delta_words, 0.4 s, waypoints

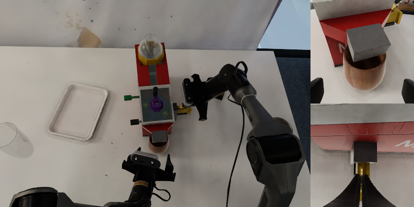R 120 739 428, -48 87 8, -10 -15 98, 1. L 3 761 246, 21 50 84, 97 0 -24, 92. Camera 854, 1 86 50, 100 -1 0

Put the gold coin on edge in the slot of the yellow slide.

R left 1 down 13 away 4 tipnear 1 close 1 L right 0 open 1
